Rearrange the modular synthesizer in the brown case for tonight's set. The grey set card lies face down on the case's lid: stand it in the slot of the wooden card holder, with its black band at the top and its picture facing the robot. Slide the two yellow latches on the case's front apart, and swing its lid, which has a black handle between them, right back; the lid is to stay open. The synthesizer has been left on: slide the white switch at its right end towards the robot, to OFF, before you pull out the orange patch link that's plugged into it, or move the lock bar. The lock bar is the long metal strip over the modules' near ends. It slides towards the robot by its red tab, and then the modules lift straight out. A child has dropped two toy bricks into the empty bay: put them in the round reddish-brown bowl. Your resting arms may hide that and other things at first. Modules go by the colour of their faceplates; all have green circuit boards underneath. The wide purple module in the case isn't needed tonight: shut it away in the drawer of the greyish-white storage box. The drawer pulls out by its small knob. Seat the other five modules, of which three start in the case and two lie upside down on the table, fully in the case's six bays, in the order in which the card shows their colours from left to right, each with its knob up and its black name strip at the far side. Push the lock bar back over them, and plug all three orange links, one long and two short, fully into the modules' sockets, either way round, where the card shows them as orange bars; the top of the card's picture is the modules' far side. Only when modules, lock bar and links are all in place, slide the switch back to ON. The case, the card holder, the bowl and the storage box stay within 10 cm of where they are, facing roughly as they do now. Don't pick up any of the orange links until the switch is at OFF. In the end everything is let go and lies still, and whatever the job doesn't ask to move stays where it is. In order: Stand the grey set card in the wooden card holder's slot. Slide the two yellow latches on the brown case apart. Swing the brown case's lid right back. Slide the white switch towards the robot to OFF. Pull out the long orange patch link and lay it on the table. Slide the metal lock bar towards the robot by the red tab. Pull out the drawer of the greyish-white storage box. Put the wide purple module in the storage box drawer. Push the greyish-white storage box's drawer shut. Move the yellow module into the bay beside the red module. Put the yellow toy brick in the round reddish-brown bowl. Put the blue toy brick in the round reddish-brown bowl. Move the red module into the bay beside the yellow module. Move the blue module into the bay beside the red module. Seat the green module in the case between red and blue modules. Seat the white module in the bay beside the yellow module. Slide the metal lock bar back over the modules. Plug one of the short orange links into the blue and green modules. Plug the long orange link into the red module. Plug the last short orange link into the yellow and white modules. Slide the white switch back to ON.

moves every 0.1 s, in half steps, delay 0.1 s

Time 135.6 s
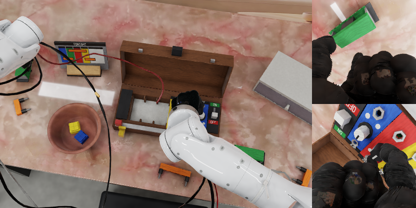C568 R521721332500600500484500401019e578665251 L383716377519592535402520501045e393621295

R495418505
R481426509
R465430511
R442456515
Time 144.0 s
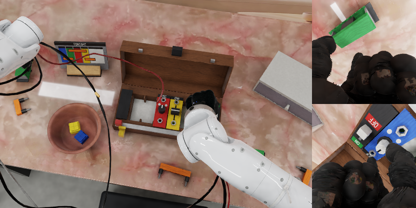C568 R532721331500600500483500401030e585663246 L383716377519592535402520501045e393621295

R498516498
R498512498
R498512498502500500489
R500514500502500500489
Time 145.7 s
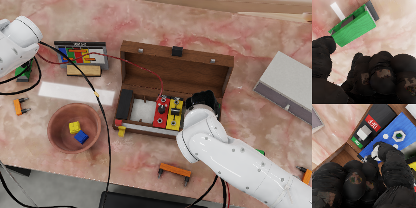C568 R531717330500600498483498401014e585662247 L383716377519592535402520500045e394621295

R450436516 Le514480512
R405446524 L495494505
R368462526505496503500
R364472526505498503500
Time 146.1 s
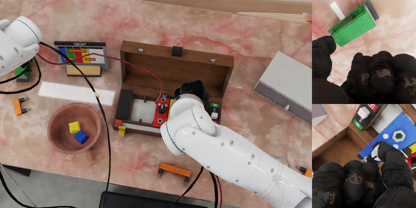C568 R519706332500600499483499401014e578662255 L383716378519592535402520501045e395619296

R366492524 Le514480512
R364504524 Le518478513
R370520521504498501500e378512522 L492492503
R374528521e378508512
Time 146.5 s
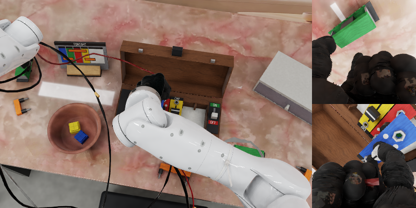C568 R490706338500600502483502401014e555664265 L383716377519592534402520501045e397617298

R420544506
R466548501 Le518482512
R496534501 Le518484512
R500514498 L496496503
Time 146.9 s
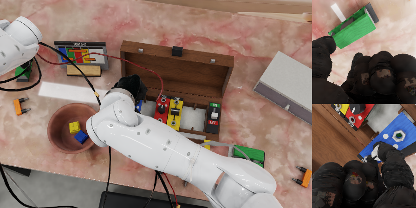C568 R480715339499600501484501401014e542666265 L383716377519592534402520501045e398616298

hold
hold
hold
hold
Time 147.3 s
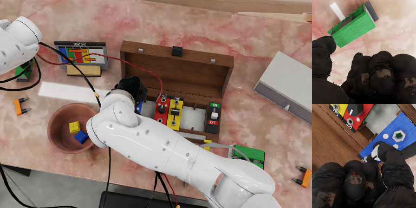C568 R480715339499600501484501401014e542666265 L383716377519592534402520501045e398615299

hold
hold
hold
R500500500492500501500
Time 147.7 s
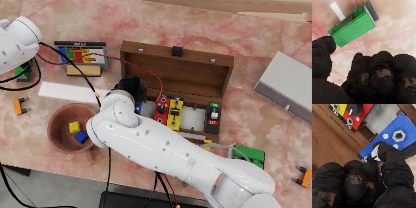C568 R480715339499600502484502401014e542666265 L382716377519592535402520501045e399615299

R498502498482500501500
R501504504488502500500
R499506508
R501506504
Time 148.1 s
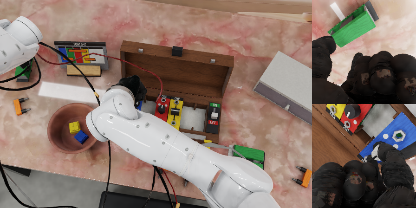C568 R480716339499600494483494402014e541665266 L383716377519592535402520501045e399615299

R500508500
R500512500
R500514498
R500514498
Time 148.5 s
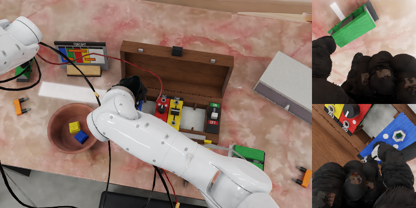C568 R480718339499600494483494402014e540665266 L383716377519592535402520501045e399615299

R498516498
R500514498
R500514498
R500516500
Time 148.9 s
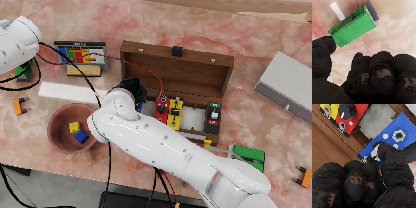C568 R480720339499600494483494402014e540666265 L383716377519592535402520501045e399615299

R500516500
R500514498
R500516498
R500514498
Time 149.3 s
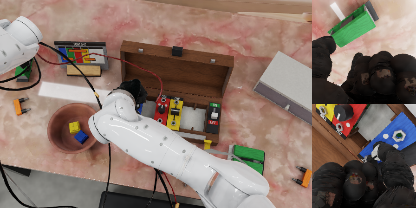C568 R480723339499600494483494402014e539666264 L383716377519592535402520501045e399615299

R500514498
R500514498
R500514498
R500500500
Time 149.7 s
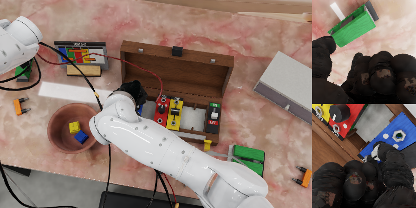C568 R480725339498600495483495402013e539667264 L383716377519592535402520501045e399615299

R500500500
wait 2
L498524500498502498500
L498544500
L495550495
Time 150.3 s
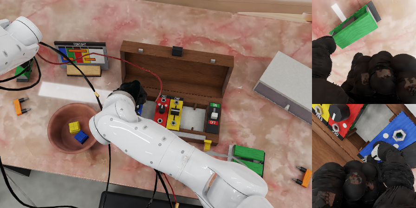C568 R479725339499600494483494402013e538667264 L383719378521592534402522501045e400616299

L497532492
L497526494
L500524500
L502526498e519514507
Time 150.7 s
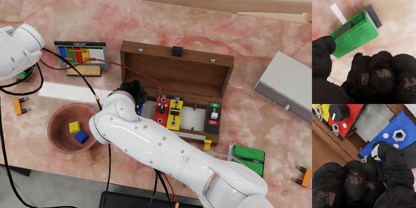C568 R479725339499600494483494402013e538667264 L382726377520592534402521501045e403622300

L502522498e519510507
L496516499
L495516497
L497514496
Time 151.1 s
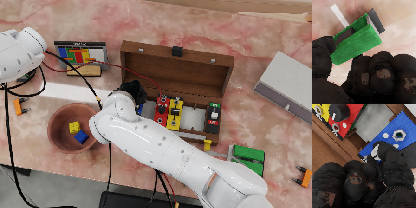C568 R479725339499600494483494402013e538667264 L382729378520592534402521501045e406624301

L499514496500500500490
L500516498500500500490
L500512498500500500481
L502506498500500500485
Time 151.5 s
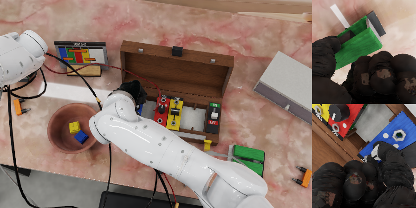C568 R479725339499600494483494402013e538667264 L382731377520592534402521501034e407626301

L502502498500500500491
L500502498500500500491
L500502498498500500491
hold
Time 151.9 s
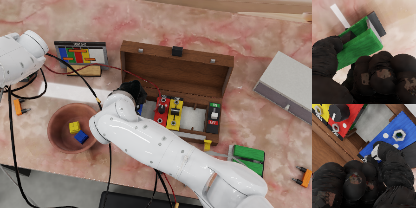C568 R479725339499600494483494402013e538667264 L382731377520592534402521501034e407626301

hold
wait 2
R500500500502500500511 L505466495
R500500500502500500511 L509428495
R500494500502500500512 L549414487516524484490
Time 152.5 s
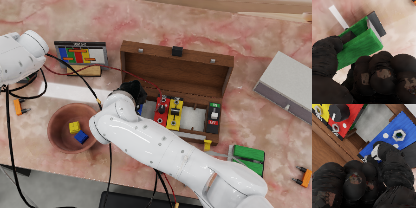C568 R479725339499600494483494402015e538667264 L383728376520593532402521501034e403622300

R500488502502500500510 L586424469530548469490
R498472502 L611438441531556463490
R499460504 L616442438531556463490
R499448506 L615446441529554465490
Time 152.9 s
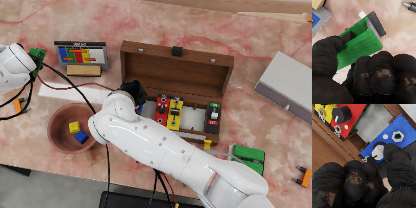C568 R479722338499600493483493402026e539666265 L403712368553576537418536544034e383606287

R501444506 L611448441529554465490e431504417
R501452508482514529500 L609446443531554465490e442518424
R501460508460528556500 L607448446529552463490
R513460516455538565500 L608450448529554465490
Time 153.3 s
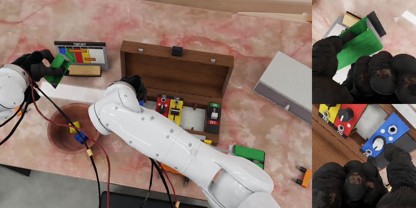C568 R479714337485597482479479404026e541665266 L424703358580555526449538577034e372606275

R512466512453538566500 L603452446530554467490
R511470508453536566500 L603456446528552468490e501522504
R513472508451538564500 L604458448528552468490e513526522
R513474506451538564505 L606454452530554467490
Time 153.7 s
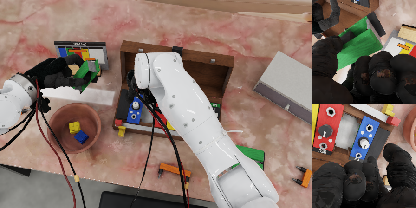C568 R479707338436567462478437426026e543666266 L448692346596529498494525597034e372609273

R509474507451538564505 L608456450530554469490
R509476505449536564500e508504497 L561478473518530483490
R509476505449536564500e509504495 L516498496503508495490
R517482508451536562500 L497502505
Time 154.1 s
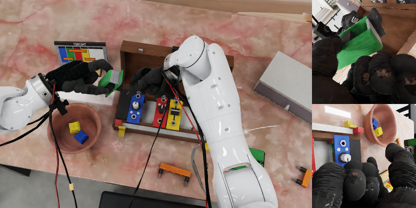C568 R480700338405506469506407463029e543667264 L464685338595515474525508596034e377613281

R513482504449536564500 L501498504
R506482499447536564505
R504480497447534564505 L501498504
R502494498469520537500e497514478
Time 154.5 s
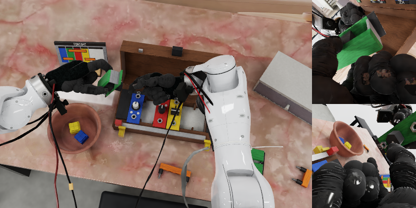C568 R482695339408460496540409488032e542669261 L464685338595515474525508596034e377613281

R500504498491506509500e505506491
R502506500
hold
hold
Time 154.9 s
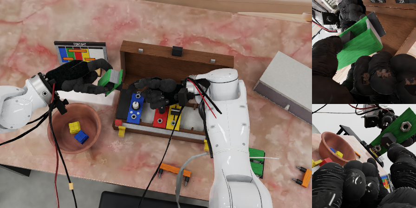C568 R481695338413450505549413494033e541671259 L464685339595515474525508596034e377613282

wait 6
R482490503498502498500
R467478507495504497500
R460476502
R469484498
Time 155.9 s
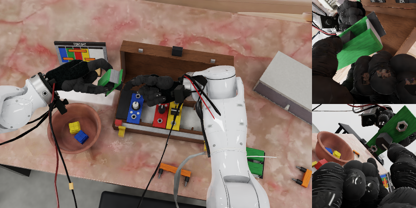C568 R477692340412453507547412494033e539671258 L464685339595515474525508596034e377613282

R477492497
R481494497e504502497
R481494497e506502499
R487500496
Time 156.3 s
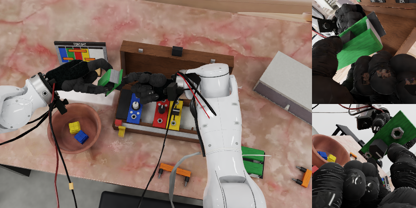C568 R474690340412452507547412494033e538671258 L464685339595515474525508596034e377613282

R490496498500500500488
R488494500500500500488
R490496498498498500481
R493498497498498500487
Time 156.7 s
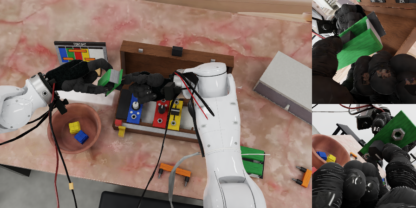C568 R472689340412453507547412494016e538671258 L464685339595515474525508596033e377613282

R496498499
R495500497
R495500497
R495498497500500502505
R495500497
R496500499
R496498499
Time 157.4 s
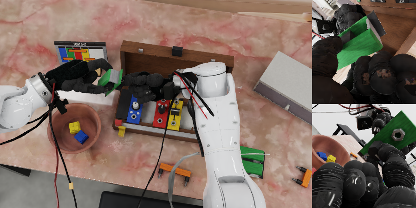C568 R472689340412453507547412494016e538671258 L464685339595515474525508596033e377613282

R498498498
hold
R496498499
hold
L500500498500500500514
L500500498500500500514
L500500500500500500506
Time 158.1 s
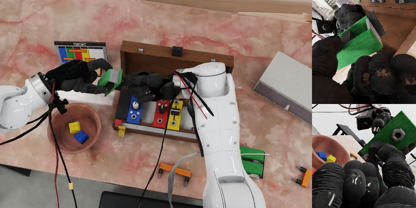C568 R472689340412453507547412494016e538671258 L464685339595515474525508596037e377613282

R504502499 L500500500
R504502501 L500500500
R504502501
R504502501 L496500501500500500510
L494498503500500500510
L475496508
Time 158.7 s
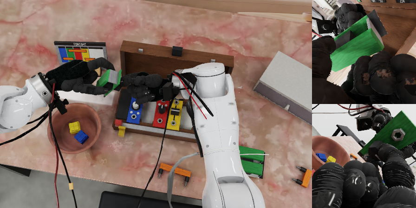C568 R472689340412452507547412495016e538671258 L464684339595515474526508596049e377613281

L455496511
L428496521
L413496527
R510500499519488475500 L429506529521488531500
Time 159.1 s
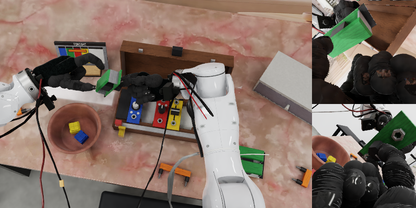C568 R472689340412452507547412494016e539670259 L452683342595514473526508596049e373612276

R518500497539474450500 L455516523539478559500e454492424
R523490503550470440500 L476506518543478560495e458498423
R522490501548470440500e560468540 L481504521545478560495
R520492497548468440500e558464538 L483508519546480562500
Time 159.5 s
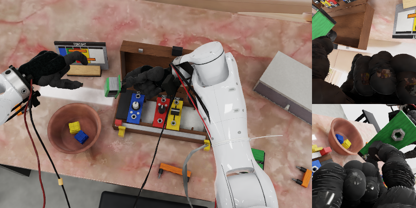C568 R476689339402490481515405473016e546666264 L443688348578562500512485598047e368611267

R524498498549468436500 L482514515544480562500
R518498499547468438500 L482520513542480563495
R514502498548468440500 L485526510540480563495
R518516495548468440500 L485532508540480563500
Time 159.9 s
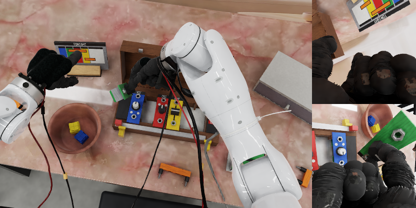C568 R480691339416542466484420442016e555660271 L437690353538585537509457590042e369612268

R523528493546468441500 L487536506540482565500e534552556
R523538493546468441500 L495528497520492538500e512552514
R519542493546468441500 L492518497506492511500e499534494
R517546491546468441500e511474519 L495508497
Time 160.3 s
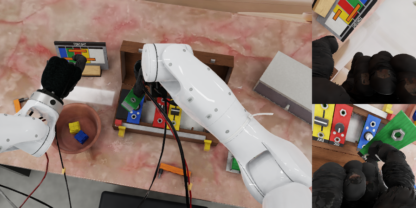C568 R485697339446579471472450418016e558655274 L436694354512584554517445582042e373616276

R517548491544468441500e503476518 L498504498
R519548493546468439500
R515548490544468439500
R502554488523480464500 Le492512487
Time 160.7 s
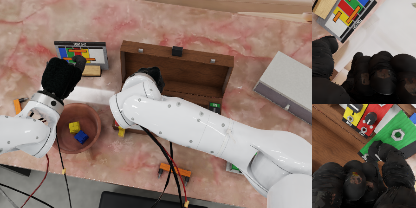C568 R490706339490599495478493403016e559652276 L436694354511584554517445582042e373618275

R497558492505492491500e484536476 Le492514485
R502536498e495534477 L496504499
R499520490
hold
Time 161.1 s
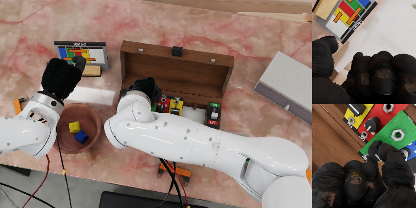C568 R490715338500600500484500401016e556655274 L435695354511584553516446582042e372619274

hold
hold
hold
hold
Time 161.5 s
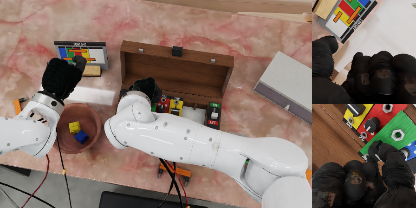C568 R490715338500600500484500401016e556655274 L436695354511584554517445582042e372619274

hold
R496500499
R493502497
R493508497
R497514496e493522483
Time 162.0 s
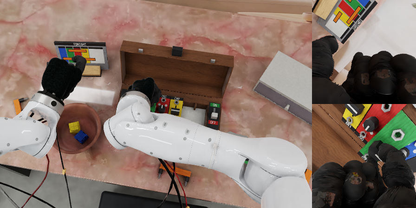C568 R490715338499600500484500401016e556656274 L436695354511584554517445582042e372619273

R498518498e495526479
R497520494
R497514496
R498512498
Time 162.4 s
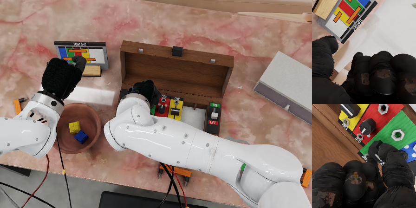C568 R490718337500600500484500401016e554659271 L436695354511584554517445582042e372619273

R498514498
R498514498e495520482
R498514498e493522481
R500516498
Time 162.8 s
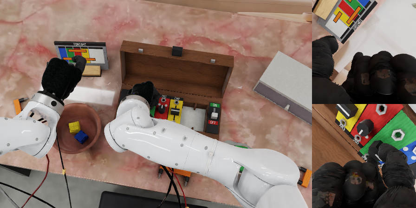C568 R489720337500600501484501401016e554661270 L436695354511584554517445582042e372619273

R500514498
R500514498
R500516498
R500514498
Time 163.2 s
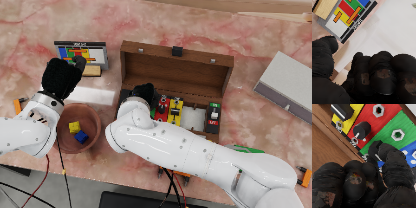C568 R490723337500600501484501401016e553663268 L436695354511584554517445582042e372619273

R500514498e494514485
R500516498e493516483
R500516498
R500500500
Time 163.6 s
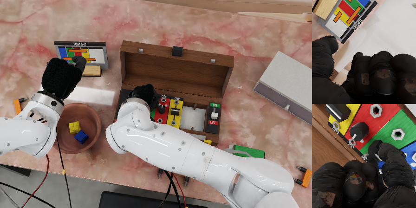C568 R489725338499600501484501401015e552665266 L436695354511584554517445582042e372619273

R500500500500500500500
hold
hold
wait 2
R500500500500500500514
